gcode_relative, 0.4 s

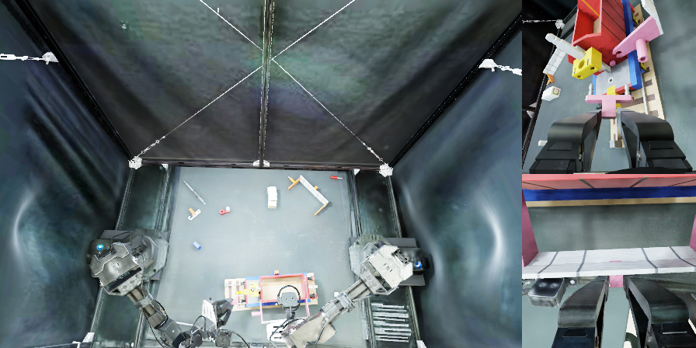R -244 -101 100, 14 4 -99, 9 -100 -2, 11. L -175 95 111, 54 -65 -53, -73 -6 -68, 15. Camera -229 15 1235, 45 -1 -89, 2 -100 2

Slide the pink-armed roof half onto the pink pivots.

T1 G91 G1 X-0.4 Y0.0 Z-6.1 A-0.2 B-0.4 C0.1 S0.0
T2 G91 G1 X0.0 Y0.0 Z0.0 A0.0 B0.0 C0.0 S0.0
